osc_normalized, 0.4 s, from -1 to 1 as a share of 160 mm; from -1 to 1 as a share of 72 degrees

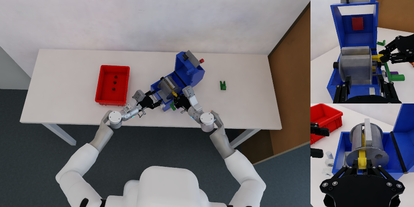R 568 -55 146, 72 52 -47, 60 -80 3, 16. L 558 46 152, 62 -76 -20, -77 -63 0, 55. Camera 30 42 1267, 40 1 -92, 5 -100 1

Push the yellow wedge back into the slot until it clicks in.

[0.070, 0.053, -0.003, 0.000, 0.000, 0.000, 1.00, 0.000, 0.000, 0.000, 0.000, 0.000, 0.000, -0.54]
